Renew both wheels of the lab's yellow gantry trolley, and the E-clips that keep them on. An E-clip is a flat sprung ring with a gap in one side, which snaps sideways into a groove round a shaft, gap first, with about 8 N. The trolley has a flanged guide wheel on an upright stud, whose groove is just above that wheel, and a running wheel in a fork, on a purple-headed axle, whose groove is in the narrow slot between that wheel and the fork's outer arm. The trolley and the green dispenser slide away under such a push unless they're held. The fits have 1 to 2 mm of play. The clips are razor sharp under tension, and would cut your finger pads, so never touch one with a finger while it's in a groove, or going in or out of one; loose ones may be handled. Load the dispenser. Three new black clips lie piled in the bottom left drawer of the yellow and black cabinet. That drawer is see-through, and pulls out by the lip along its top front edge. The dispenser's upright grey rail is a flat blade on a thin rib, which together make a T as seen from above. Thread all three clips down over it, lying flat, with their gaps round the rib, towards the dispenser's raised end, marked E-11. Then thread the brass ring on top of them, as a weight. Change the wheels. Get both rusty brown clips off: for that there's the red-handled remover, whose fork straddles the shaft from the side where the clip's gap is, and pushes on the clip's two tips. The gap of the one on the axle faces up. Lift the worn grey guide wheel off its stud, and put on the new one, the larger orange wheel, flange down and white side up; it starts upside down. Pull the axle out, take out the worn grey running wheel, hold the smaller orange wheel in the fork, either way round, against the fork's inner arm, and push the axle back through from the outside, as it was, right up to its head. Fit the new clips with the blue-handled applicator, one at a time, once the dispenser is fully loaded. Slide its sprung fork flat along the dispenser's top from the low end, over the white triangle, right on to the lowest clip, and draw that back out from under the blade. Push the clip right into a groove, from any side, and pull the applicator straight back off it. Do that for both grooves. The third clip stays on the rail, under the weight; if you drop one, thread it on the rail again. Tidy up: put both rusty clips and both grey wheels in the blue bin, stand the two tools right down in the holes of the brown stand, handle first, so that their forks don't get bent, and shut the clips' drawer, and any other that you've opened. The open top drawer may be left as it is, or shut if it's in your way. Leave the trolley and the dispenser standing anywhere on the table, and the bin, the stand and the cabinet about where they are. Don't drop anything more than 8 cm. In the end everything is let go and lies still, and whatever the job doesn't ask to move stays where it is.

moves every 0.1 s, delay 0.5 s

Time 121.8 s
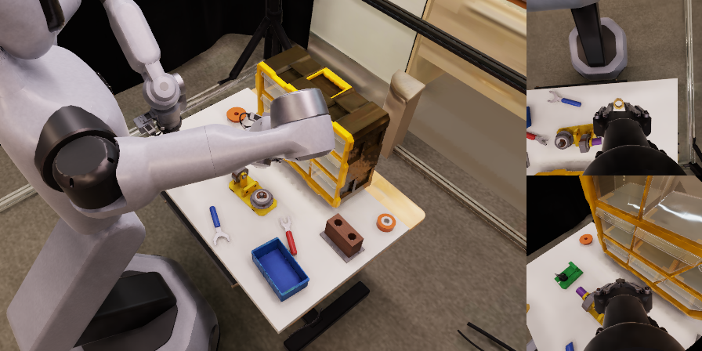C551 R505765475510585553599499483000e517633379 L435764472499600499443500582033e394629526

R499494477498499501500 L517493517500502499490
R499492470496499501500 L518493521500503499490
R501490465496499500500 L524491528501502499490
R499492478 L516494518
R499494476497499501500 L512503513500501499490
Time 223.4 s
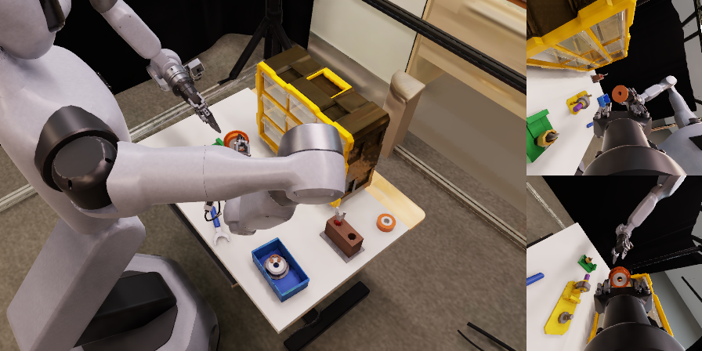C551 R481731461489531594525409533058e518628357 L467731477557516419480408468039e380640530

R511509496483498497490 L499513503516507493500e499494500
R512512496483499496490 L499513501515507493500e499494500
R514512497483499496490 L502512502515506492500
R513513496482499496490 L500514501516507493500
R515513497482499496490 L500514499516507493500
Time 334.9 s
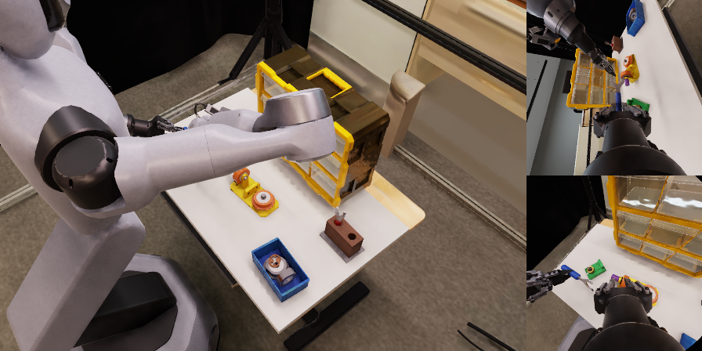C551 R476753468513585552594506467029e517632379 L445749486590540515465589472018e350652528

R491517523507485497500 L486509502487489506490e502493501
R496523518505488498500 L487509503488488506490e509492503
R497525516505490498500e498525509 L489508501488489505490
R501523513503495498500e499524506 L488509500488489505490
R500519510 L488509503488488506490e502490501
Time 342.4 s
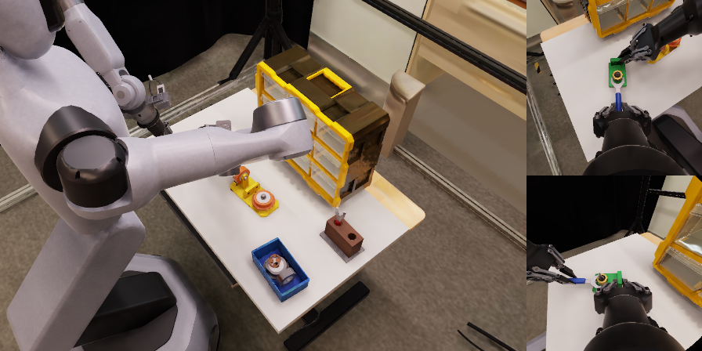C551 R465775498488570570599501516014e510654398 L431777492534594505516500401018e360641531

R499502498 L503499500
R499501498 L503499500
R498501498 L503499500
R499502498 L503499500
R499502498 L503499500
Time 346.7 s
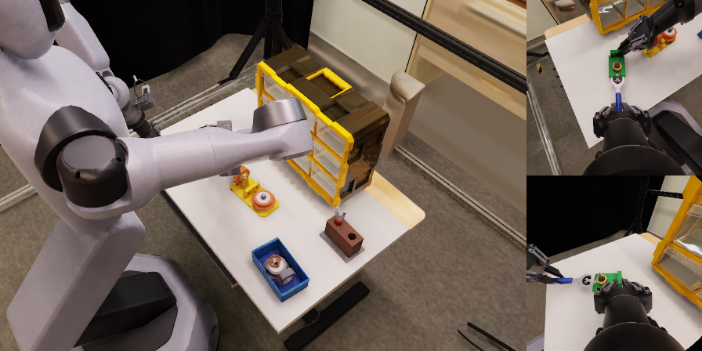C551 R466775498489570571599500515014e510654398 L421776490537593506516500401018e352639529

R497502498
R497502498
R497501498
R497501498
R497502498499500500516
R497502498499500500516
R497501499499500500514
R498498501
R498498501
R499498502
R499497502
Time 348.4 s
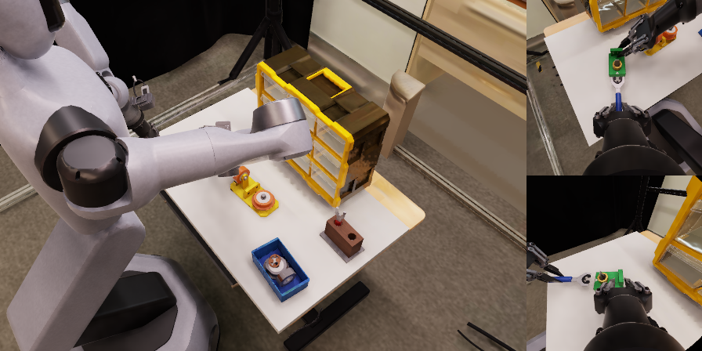C551 R465776496489571569599501515029e511652396 L420777490536593505516500401018e352639529

R503474475494515503494
R506478475494515503500
R506483473493515503500e505493479
R509485474493516503500
R508487475494516503500
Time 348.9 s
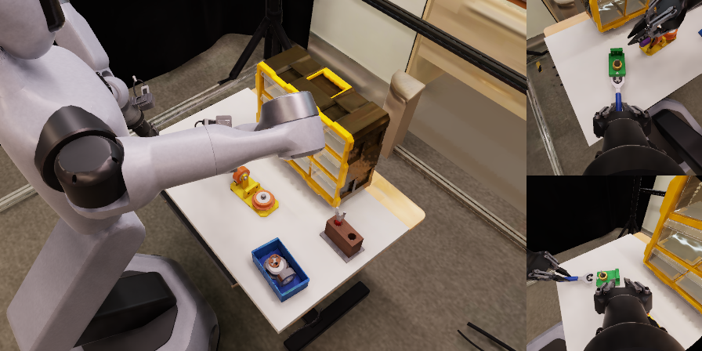C551 R469762486496575566600503504022e515643388 L420777490536593505516500401018e352639529

R510489476494515502500
R510492476494515503500
R511494477494516503500
R511497479493516502500
R511500481493516502500
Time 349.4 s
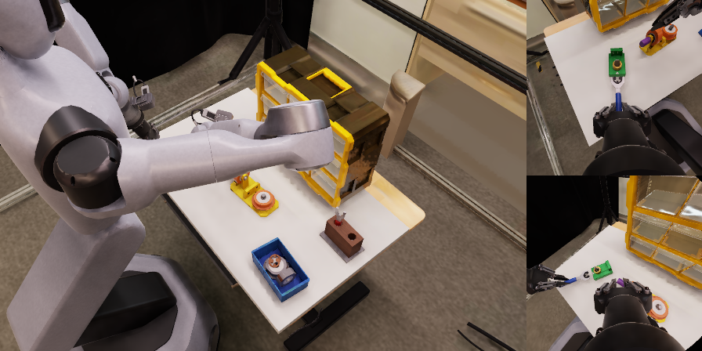C551 R474756471511583554596505472021e517639379 L420777490536593505516500401018e352639529

R510505484494516502500
R510508486494515502500
R506505493497509502500
R505506500498506501500
R504509499497507501500
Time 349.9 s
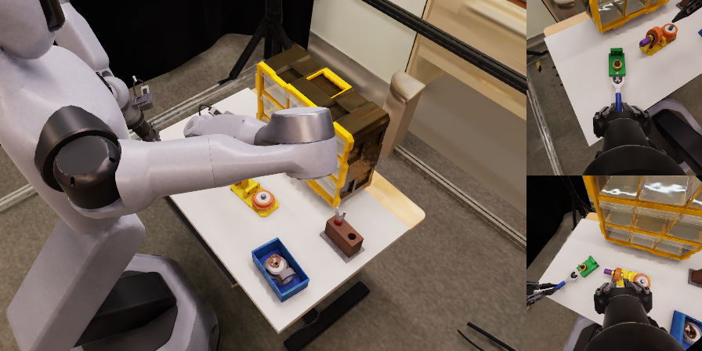C551 R481755457521590537583504444021e518639374 L420777490536593505516500401018e352639529

R504509501498506501500
R502505502499504500500
R502504502
R500504503
R501505503e499496507
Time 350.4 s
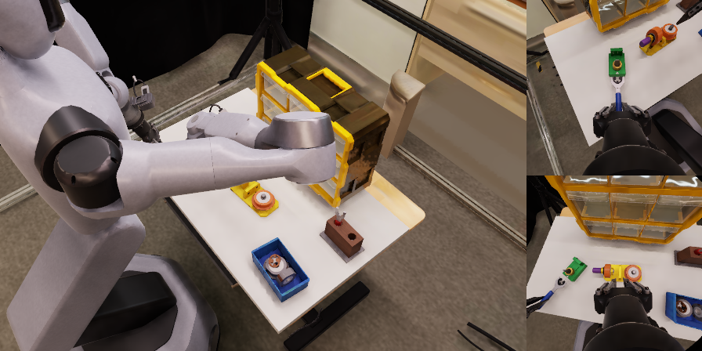C551 R484760452524594525571501430021e518642375 L420777490536593505516500401018e352639529

R501506503e498496508
R504505503
R503502503
R500500502
R500499502
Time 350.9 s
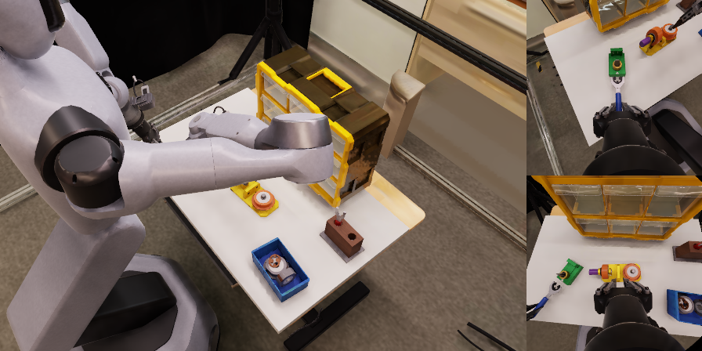C551 R484764452524594523568500427021e517644377 L420777490536593505516500401018e352639529

R500499502
R500499502
R500499502
R500499502
hold
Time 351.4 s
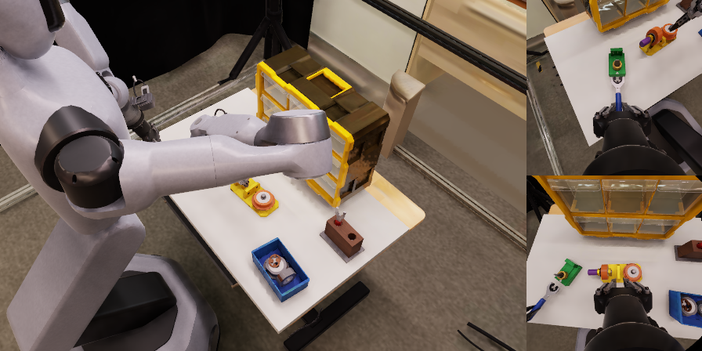C551 R485766453525594523568500427021e517645380 L420777490536593505516500401018e352639529

hold
R501505502
R502512503
R502518501
R503518501
R502511500e498497510
R502509500e498495511
R504508502
R504509501
R501507500
R501507500
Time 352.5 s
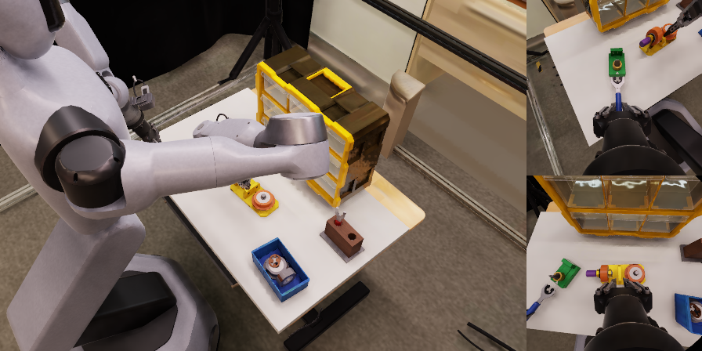C551 R486772454524594523568500427021e516647382 L420777490536593505516500401018e352639529

R501507500e498498507
R501508500e498497508
R503507500
R504504501
R501503499500501500478
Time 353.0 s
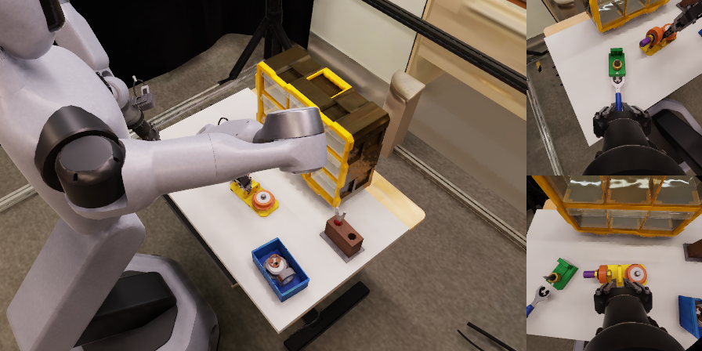C551 R487776455525594524569500427021e515647385 L420777490536593505516500401018e352639529

R499501499500500501478
R499501499500500501488
R499501499500500500490
R499501499500500500490
R499501499500500500490
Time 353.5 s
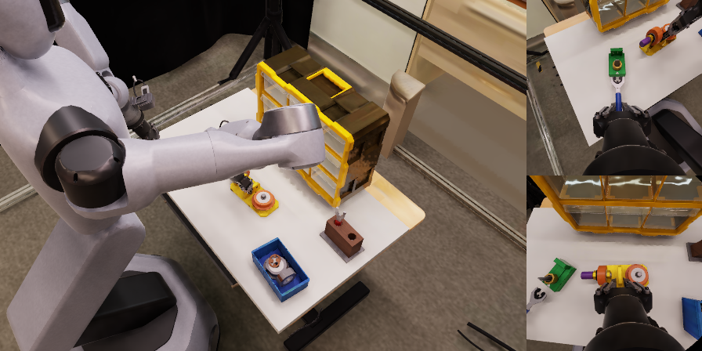C551 R488778456525594524568500427012e515648387 L420777490536593505516500401018e351639529

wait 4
L500492500
L500485499500501500490
L502488498
L502495498
R499496499499499501490
R499492499499497501490
R498491501500492500490
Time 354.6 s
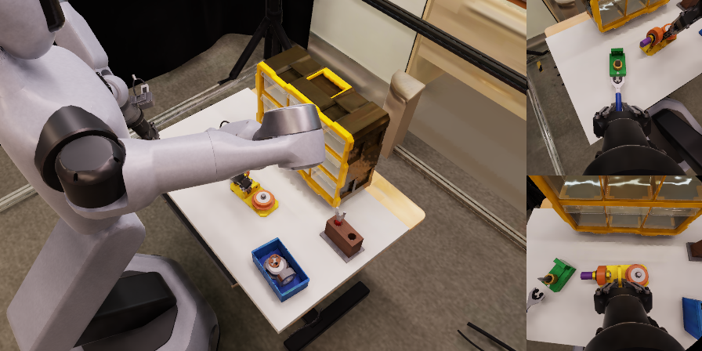C551 R488778456525594524568500427010e515648387 L420774491535593506516500401018e350638529

R499491505501487499490
R498492506501484499490
R497492505501482500490
R496493505501482500490
R497493505501482499490
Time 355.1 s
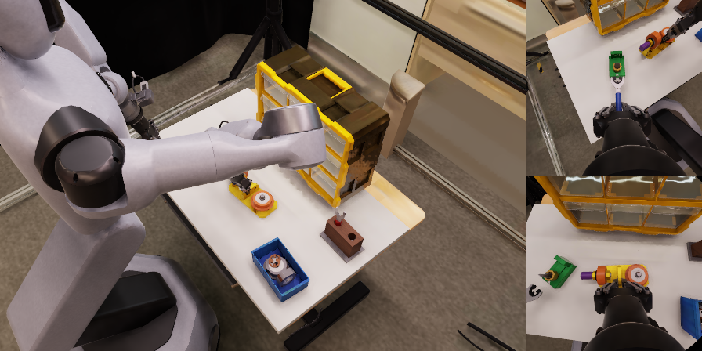C551 R486778455523594524573500431010e515646386 L420773490536593505515500401018e348637528

R495494506501482499490
R493494507501481499490
R493495507501481499490
R494495507501482499490
R495495507501482499490e500494500
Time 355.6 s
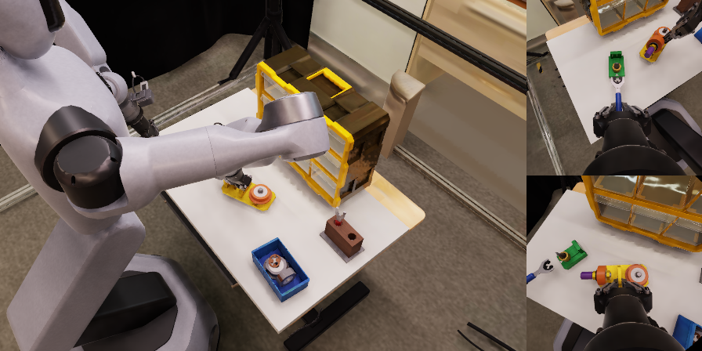C551 R483776456513594530591501459010e515640387 L420773490536593505515500401018e348637528

R495495508501482499490e500496499
R494496509501482500490
R493496509501482500490
R496496508501482499490
R496497508501482499490e499498502
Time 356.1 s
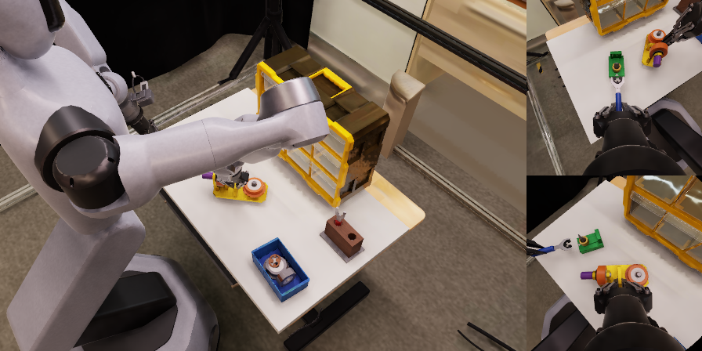C551 R477776457501594533600501494010e514635389 L420773490536593505515500401018e348637528

R496497508501482499490e500501500 L504486499500504500490
R494497509501483500490 L507471498500507500490
R497497508501490500490 L509477499500504499490
R500497507502492499490 L516481496500506500490
R500498507502488499490e501503499 L521479493500510502490
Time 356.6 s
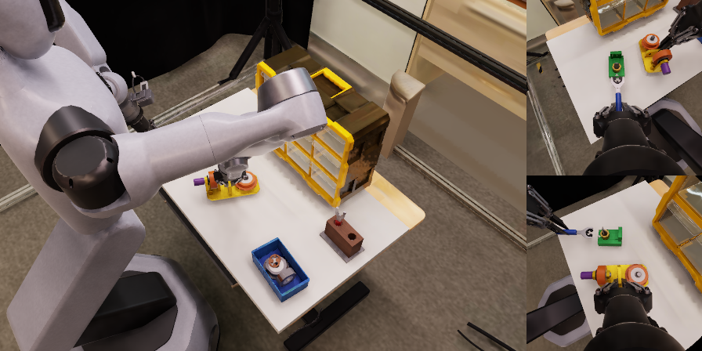C551 R472776459490594532597502525010e513633392 L420773490536593505515500401018e348636528

R497497507501488500490e502505497 L526477494500510499490
R498498508501490500490 L529488493500511500490
R498498508501489500490 L532497491501513501490
R499498507501492500490 L529500495501511500490
R503498506502495499490e503505494 L523511494500509501490
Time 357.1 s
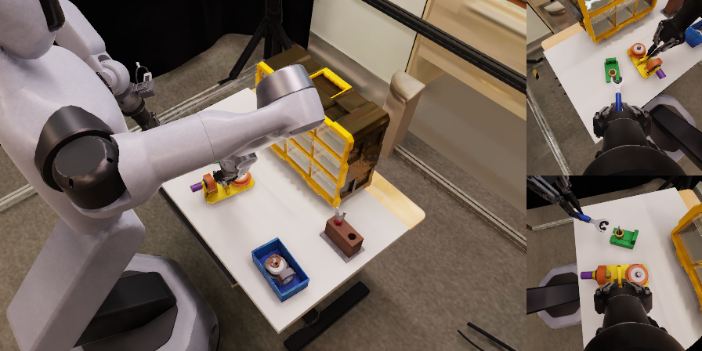C551 R469777460481594528585501552010e512633394 L425762488534594500502500400018e346631527

R504498506502495499490e505508491 L523518494500509501490e549501502
R500498506501497501490 L523518494500508501490e546502500
R500496506 L512511499500504501490
R501498507 L509511498500503500490
R500500506e503509493 L509513497
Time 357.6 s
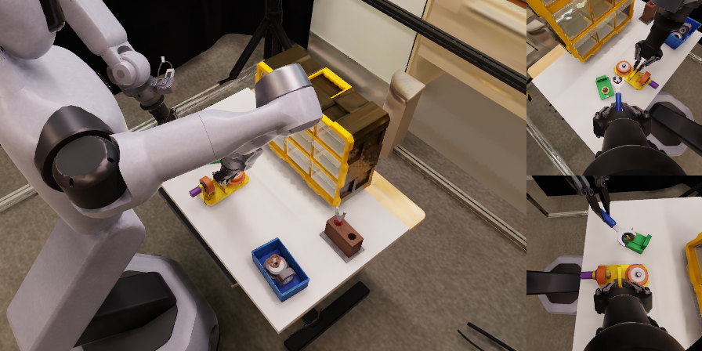C551 R467777460477594525575501566010e512635395 L439760484533594494482500402018e362627529

R500501505e504511492 L509513497500502501490
R500500504 L507510498500502501490
R500500503 L506507498
R500500502 L504506498
L505506498
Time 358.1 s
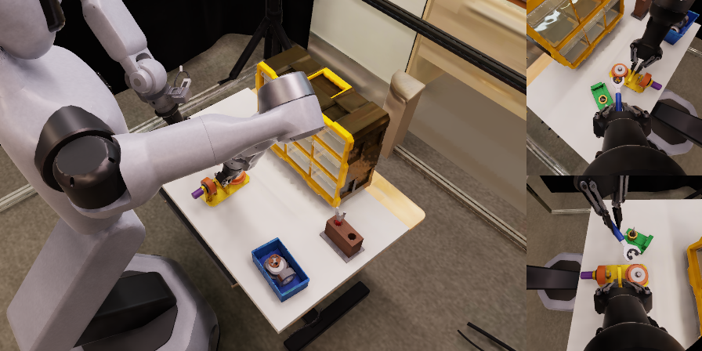C551 R468778461476594524573501568010e513637393 L446766482531595491474500404018e376628530

L506506498
Re502506495 L506506498
Re502506495 L506505498
L504503499
L502501500
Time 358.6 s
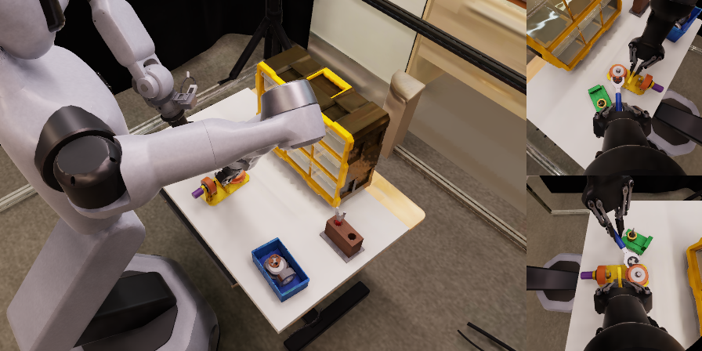C551 R467779461476594525573501568010e513639392 L448770482530595491471500404018e382630529

hold
hold
hold
L502502498
L504503497499500499490
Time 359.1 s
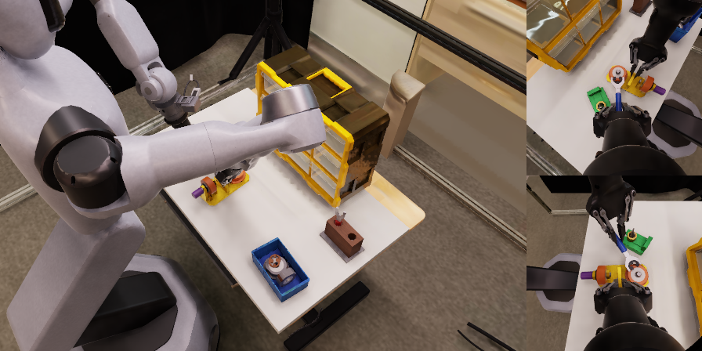C551 R467779462476594525573501568010e514640390 L451772481530595491471500404018e385632529

L505504496
L505504497
L503502497
hold
hold
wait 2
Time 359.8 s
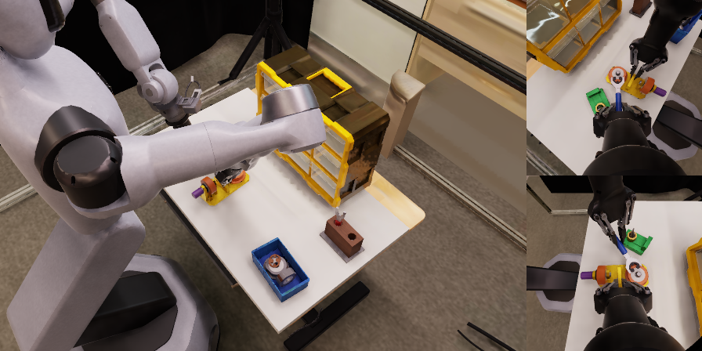C551 R467779462476594525573501568010e514640390 L452773480531595490471499404018e386633529

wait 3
L502500500
L504501499
L506501499
L506500499
L505500499
L505501500
L505501500
L506501499
L508500499
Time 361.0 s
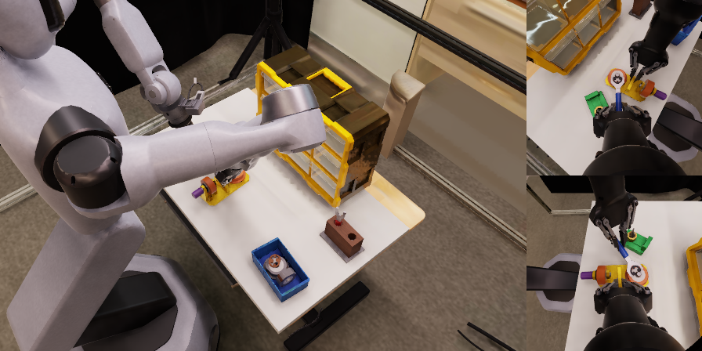C551 R467779462476594525573501568010e514640390 L455773479531594490471499404018e388634528

L509499498
L508498499
L505497499
L502499500
L502499500
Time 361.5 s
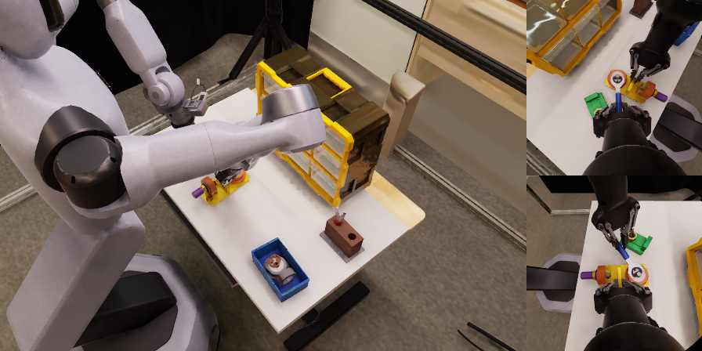C551 R468779462476594525573501568010e514640390 L456774478530595490472499404018e390634528

L502499500
L502499500
L502499500
L502499500
L502499500
L502499500
L502499500
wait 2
L498499501
L494500502
L491500503
L487501504
L483503504
L483503504
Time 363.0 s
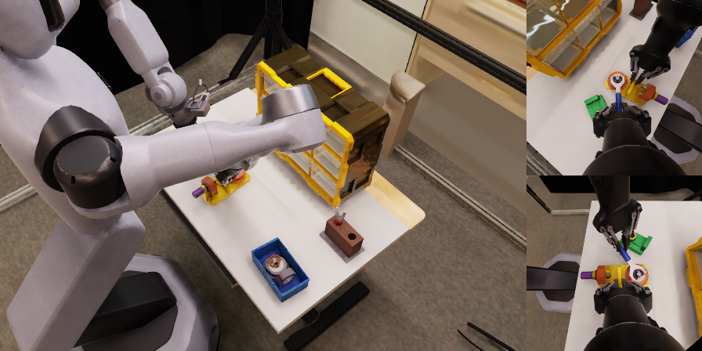C551 R468779462476594525573501568010e514640390 L457774478531595490471499404018e391635528

L484502503
L488502501
L489500501
L489499502
L487499502
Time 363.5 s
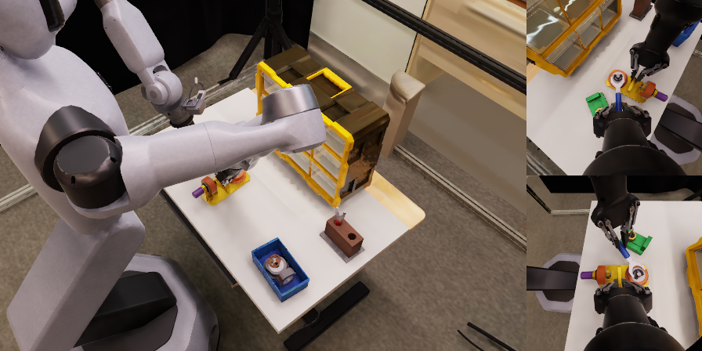C551 R468779462476594525573501568010e514640390 L454774480532594490471500404018e388634529

L487499502
L488499502
L491501501
L493502500
L493502500
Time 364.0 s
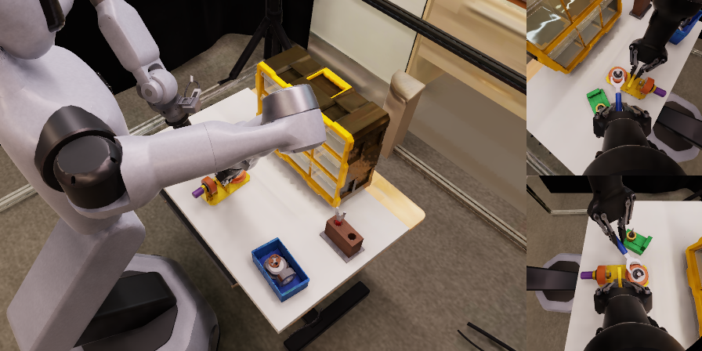C551 R468779462476594525573501568010e514640390 L452772481533594490471500404018e385633529

L493502500
L493502500
L493503500
L493503500
L495502500
L495502500
L495502500
L497501500
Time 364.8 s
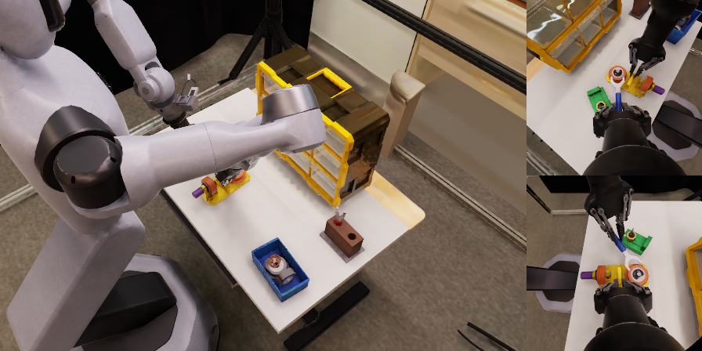C551 R468779462476594525573501568010e514640390 L450772481532594490471500404018e383632529

hold
hold
hold
R499500501500500500514 L500491500500500498490
R499500501500500500511 L501483499
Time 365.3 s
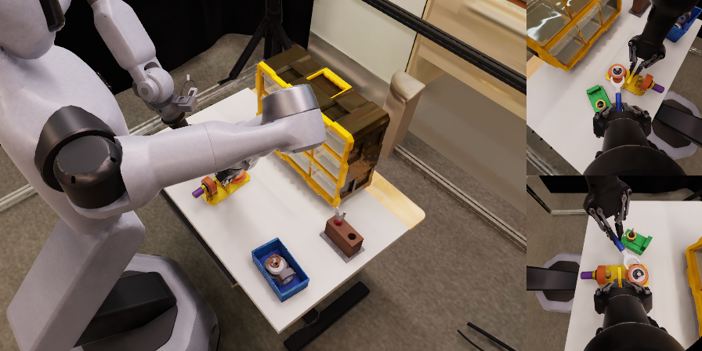C551 R468779462476594525573501568010e514640390 L449772481531594490471499404018e382632529

R501492499500500500509 L502487499
R504483498 L502495500
R507471498
R507464497
R506474499 L501499501
R506474500502495500513 L501499501
R506468499503491500513
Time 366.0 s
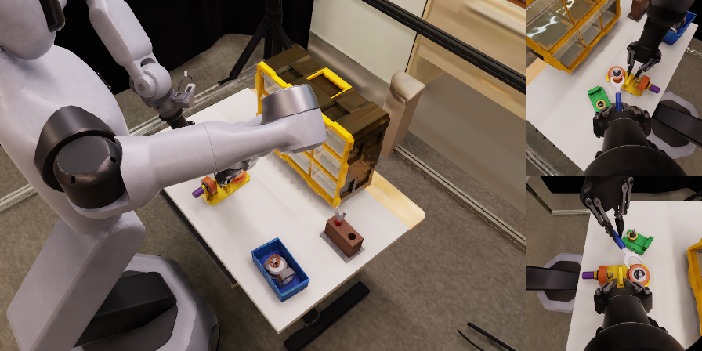C551 R468776461476594525573501568020e514638389 L449768480533594490471500404018e380630530

R512463502504491499509
R510464502503490499500
R512464503504489499500
R511467505504489499500
R511470506504488499500 L509490495499502493490
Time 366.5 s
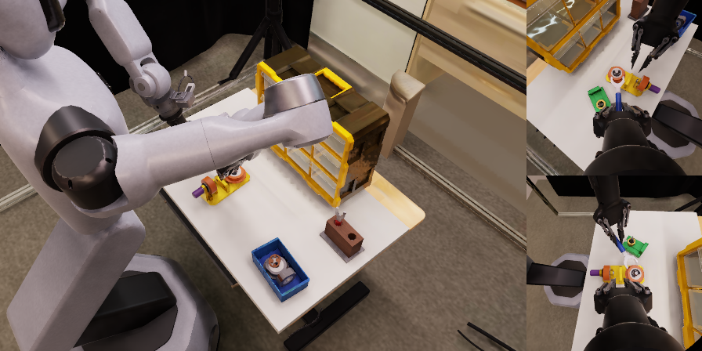C551 R470762460474593525568500573031e515627384 L449768481533594490471500404018e380630530

R511469509505486499500 L517479488498503487490
R509482509504489499500 L520481483498504487490
R504495508503492499500 L520487483499504489490
R499501505502494499500 L517491485499503491490
R500501503501496500500 L511495487498502494490
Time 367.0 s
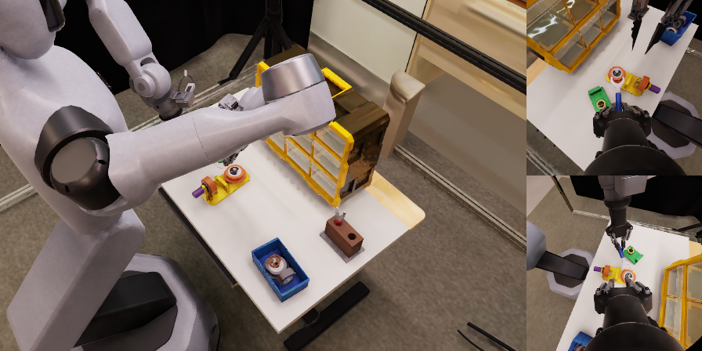C551 R473747460469592524553496585033e513616379 L450767481535593490471500404018e379630530

R499503503 L509497490499502494490
R500505503 L510497491499502494490
R498506503 L507498491499502495490
R499504503 L507499493499502496490
R500503502 L505500494499501497490
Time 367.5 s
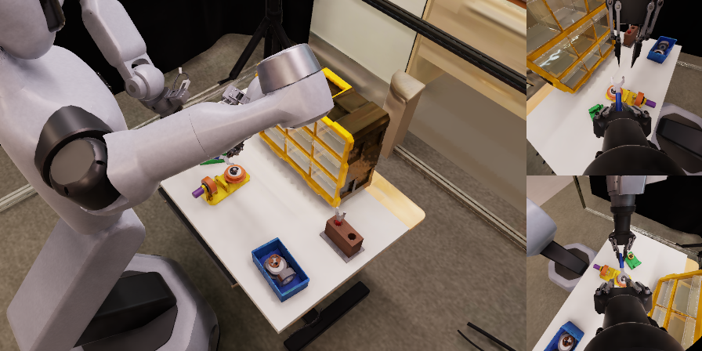C551 R474742463465591523537491592033e512613380 L460759474553584485466505406018e376631530

R501503502 L506499495500501496490e499508501
R501502502 L504500496e498507501
L503500496499501497490
R501499501 L505499496499502494490
R501499501 L503501498499501496490
